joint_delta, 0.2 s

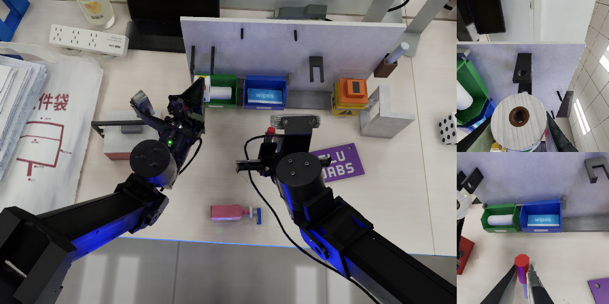R joints 39 94 54 10 18 24, 401 -59 134, 82 26 -52, 16 -96 -22, 13. L joints -30 113 51 65 -10 -89, 478 75 162, 95 -32 0, 0 0 100, 48. Camera 162 13 759, 31 1 -95, 5 -100 1

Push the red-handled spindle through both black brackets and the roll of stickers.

R489538468691514715487 L500500500500500500488
